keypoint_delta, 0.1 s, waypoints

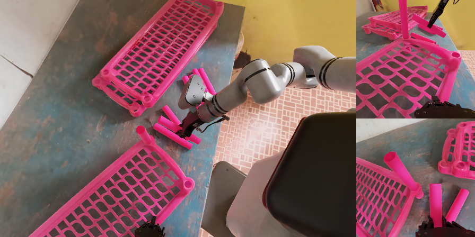R 6 633 182, -52 85 -10, 26 27 93, 22. L -81 688 -103, 14 70 70, 98 0 -20, 0. Camera 743, 0 94 33, 100 0 0

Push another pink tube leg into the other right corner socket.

R521494469469469495448459454 L501503499497501498497501498
